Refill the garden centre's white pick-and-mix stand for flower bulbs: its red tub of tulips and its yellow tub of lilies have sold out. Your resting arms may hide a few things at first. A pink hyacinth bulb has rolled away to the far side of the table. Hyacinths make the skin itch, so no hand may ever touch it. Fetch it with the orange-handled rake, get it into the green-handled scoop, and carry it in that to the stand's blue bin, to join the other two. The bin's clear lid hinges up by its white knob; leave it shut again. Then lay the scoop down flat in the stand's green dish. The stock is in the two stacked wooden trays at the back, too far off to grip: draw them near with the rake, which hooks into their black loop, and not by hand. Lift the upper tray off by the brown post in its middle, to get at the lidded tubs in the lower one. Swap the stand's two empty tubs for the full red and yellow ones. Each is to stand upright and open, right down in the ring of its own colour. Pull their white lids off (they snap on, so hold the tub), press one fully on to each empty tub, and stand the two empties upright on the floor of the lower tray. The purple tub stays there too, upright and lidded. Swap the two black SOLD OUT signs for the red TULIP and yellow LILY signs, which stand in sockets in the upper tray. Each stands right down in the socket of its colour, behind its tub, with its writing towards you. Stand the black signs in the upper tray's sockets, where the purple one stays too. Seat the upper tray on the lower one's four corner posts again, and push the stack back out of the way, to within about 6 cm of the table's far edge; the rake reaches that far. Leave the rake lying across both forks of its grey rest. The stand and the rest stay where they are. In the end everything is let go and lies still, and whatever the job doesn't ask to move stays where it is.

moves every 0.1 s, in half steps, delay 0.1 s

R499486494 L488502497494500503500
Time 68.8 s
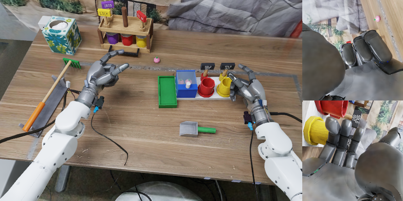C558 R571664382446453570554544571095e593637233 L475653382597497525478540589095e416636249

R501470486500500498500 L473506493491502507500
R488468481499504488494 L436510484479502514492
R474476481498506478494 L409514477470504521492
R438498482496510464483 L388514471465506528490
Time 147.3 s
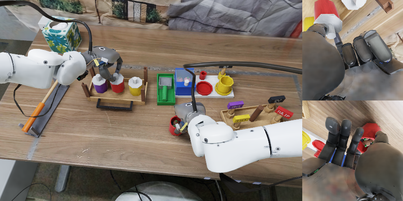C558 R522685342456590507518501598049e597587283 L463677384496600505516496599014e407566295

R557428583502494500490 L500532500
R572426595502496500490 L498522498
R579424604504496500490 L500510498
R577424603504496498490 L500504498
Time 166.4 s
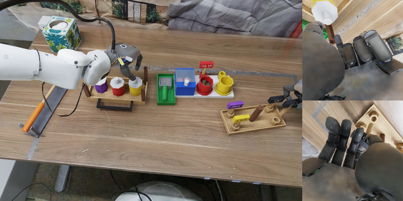C558 R614669349459591494485500599011e632568240 L482671385497599510516491598031e413565300

R502526498
R502512498
R502506500
hold
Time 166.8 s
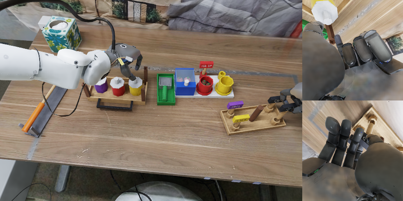C558 R614672349459591494485500599011e632569242 L482671385497599510516491598031e413565300

hold
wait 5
R498504498500504500491
R498508496498510502491
R495508494498508502491
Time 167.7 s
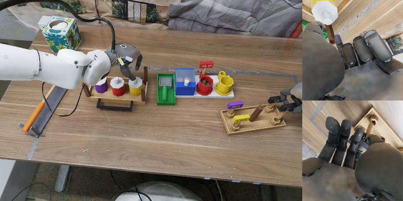C558 R614672349459591495488500599011e632569242 L482671385497599510516491598031e413565300

R497506494
R500508496
R500512498
R502516498
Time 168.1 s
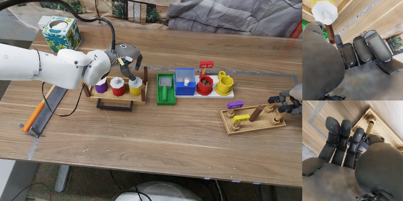C558 R614674349458591495489500599011e632569241 L482671385497599510516491598031e413565300

R500516500
R502518500
R502518500e496492517
R502518498e496490517
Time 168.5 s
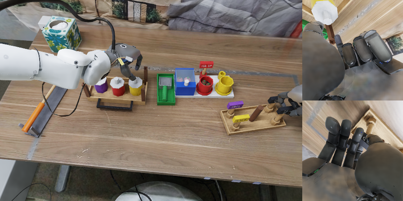C558 R614677349458591495489500599011e631570243 L482671385497599510516491598031e413565300

R502516498
R502514500
R502512500
R502508498
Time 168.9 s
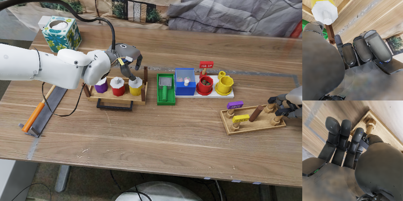C558 R614679349458591495489500599011e631569245 L482671385497599510516491598031e413565300

R500504500
hold
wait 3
R500500500500500500521
R500500500500500500521
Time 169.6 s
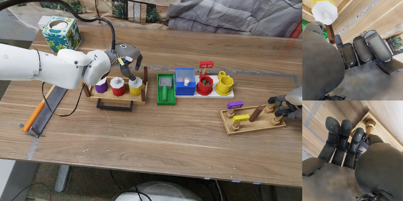C558 R614680349458591495489501599012e630569246 L482671385497599510516491598031e413565300

R500500500500500500516
hold
hold
hold
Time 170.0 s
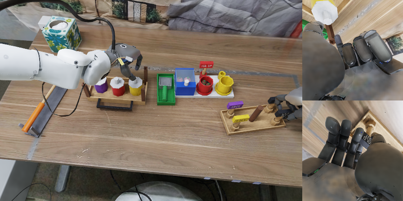C558 R614680349458591495489501599028e631569245 L482671385497599510516491598031e413565300

hold
R498484500
R496470500
R494446501
R492432501
R482438516
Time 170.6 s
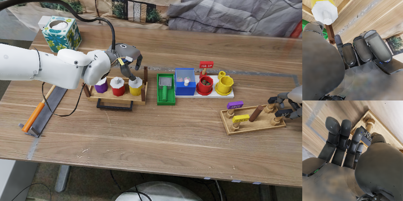C558 R614675348459591494489502599028e631568243 L482671385497599510516491598031e413565300

R473454529
R447482552502500502513
R425502570502502502513e474482579
R408520580500500500518e462490596
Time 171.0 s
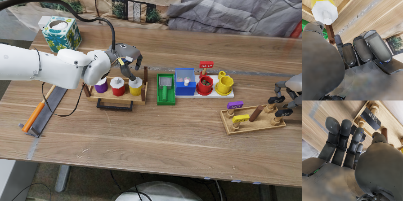C558 R607667355457590496491500600036e630565246 L482671385497599510516491598031e413565300

R410532578498500498512
R406534580500500500517
R404534582500500502512
R411532576500500502514
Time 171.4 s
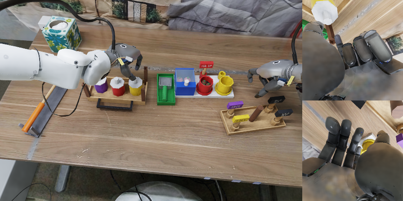C558 R590672371456590497493500600058e621566264 L482671385497599510516491598031e413565300

R419528573500500500510
R439522555500502500509
R456516539500500500505
R478510520
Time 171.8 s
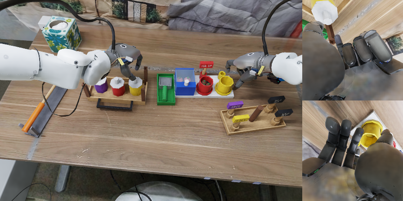C558 R575677385456590498494499600072e610571277 L482671385497599510516491598031e413565300

R487506511
R492502505
R496502500
hold
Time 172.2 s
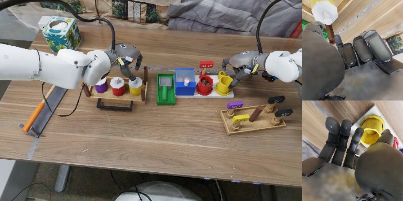C558 R573678386456590498494499600072e608573279 L482671385497599510516491598031e413565300

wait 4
R500512500
R500524500
R500536500500502500500
R500540498
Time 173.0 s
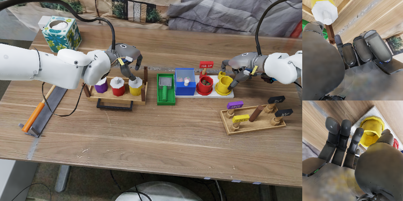C558 R573681386456590498494500600072e607575280 L482671385497599510516491598031e413565300

R500530498
R502520500
R500508502500500500460
R498502500500500500460
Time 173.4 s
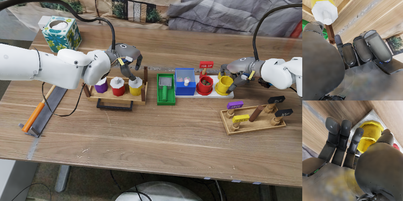C558 R574686386456590498495500600051e605578280 L482671385497599510516491598031e413565300

R498500500500500500460
R498500500500500500460
R498500500500500500460
R498500500500500500460
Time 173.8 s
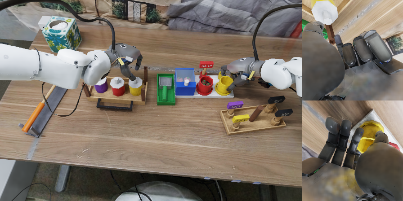C558 R574686386456590498495500600049e605578280 L482671385497599510516491598031e413565300

R498486500
R500470500
R498450500
R500440500
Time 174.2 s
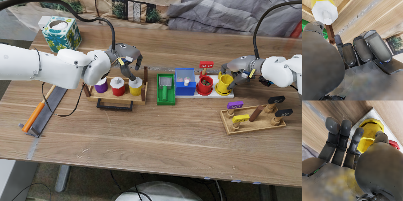C558 R573682386456590497494500600049e606575280 L482671385497599510516491598031e413565300

R498410500
R494388499
R469396491
R450420481
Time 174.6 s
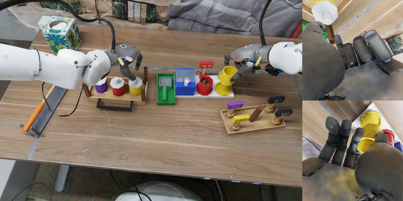C558 R571664385456590498495500600049e611566277 L482671385497599510516491598031e413565300

R415466458e515484486
R396496444e506500495
R377522434498496502490
R372532431498494502490
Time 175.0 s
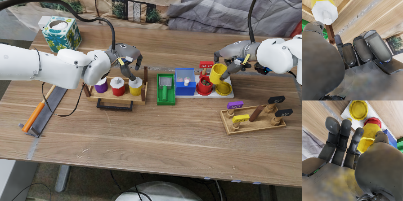C558 R556660378456590499496500600049e612562275 L482671385497599510516491598031e413565300

R370536433
R372538431
R370538431 L500514500500494500500
R370536431 L500530500500488500500
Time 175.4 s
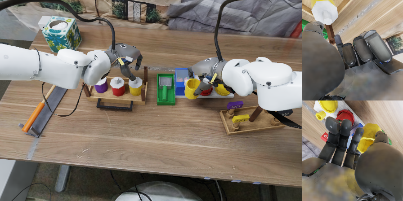C558 R530668364456590498495500600049e604567282 L481672386497599510514491599031e414566300

R370536431500494500490 L504544496500484500500
R370536431500494500490e431558533 L506546495500482500500
R370538431e422566528 L506536495500488500500
R368538429 L508522497500492500500
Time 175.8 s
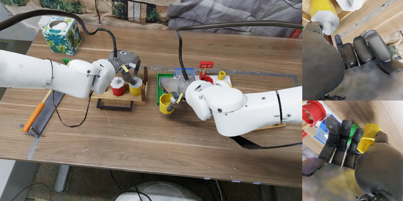C558 R507674352457590498493499600049e591576288 L481680385495599509504491600031e416570301

R381538434 L502508504500496500467
R396538444498496502490 L502500504500500500467
R436540464 L500498502500500500488
R466540481 L500498500500500500488
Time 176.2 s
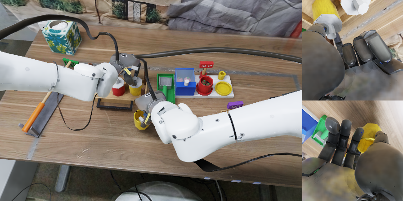C558 R486681341456589495490500600049e577586291 L481681385495599509502491600014e417572302

R492540497 L502498502500500500488
R500540500
R502532500 L500482500
R502524500 L496466498
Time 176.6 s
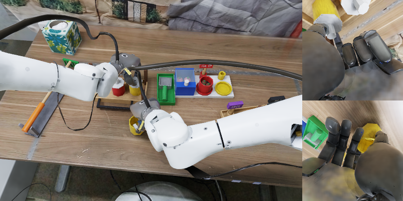C558 R486688341456590496491500600049e574591290 L482680385495600509502491600014e416571301

R500512500502500500530 L491452491
R502506500502500500530 L486450485
R502502502500500500524 L483468455
L479484432
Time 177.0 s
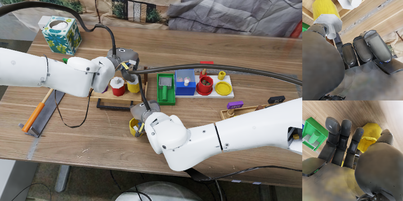C558 R485689341456589496491500600072e573592290 L480672383495599509502491600014e412566299

R502486502 L480500400e444496460
R504470502 L484500387e443502456
R514460503503504506500e526476503 L493484396
R526460501503508514500e548486495 L497468414
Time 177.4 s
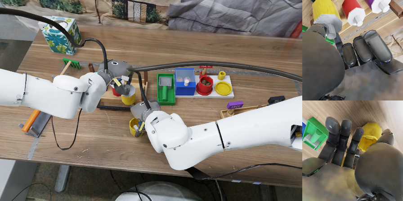C558 R486686340455589496491500600074e576591290 L476671365495599509501491600014e403564292

R558476500505514526500 L501428454
R580488496504520536500 L502402476
R603504485500526542500 L517392490
R606506479501528546500 L529400491504504498490
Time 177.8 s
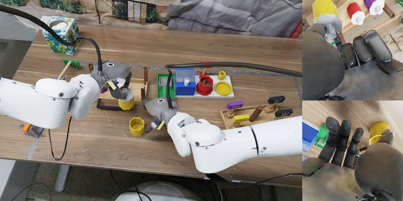C558 R499681341435576506504495600074e596594279 L476655356495600508501492600014e398556286

R611504481503530548500 L558436480502508498490
R615506480503530548500 L576464476502508500490
R611508483503528544500 L603502463500512500490
R607508485502526540500 L616524460502516500490
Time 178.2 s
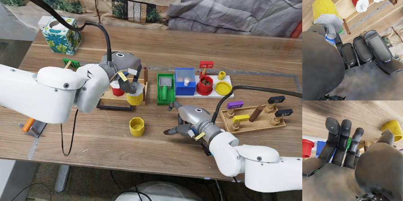C558 R516679339418553520522496598074e616600259 L486647352495600509505491600014e401553288

R599508488502524538500 L620540455500516498490e573562569
R597508490502524536500 L618544458500514498490e579570560
R579510490501520528500 L605562463500510498490
R559510492500514520500 L595576466500510498490
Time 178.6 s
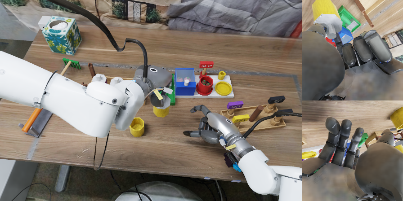C558 R535679337411527536538503592074e625599242 L511656343497599510516490598014e416565301

R536506494501508512500 L560596476498506500490
R524504498501506506500 L535604486
R512502499 L510586495
R506500501 L499566494
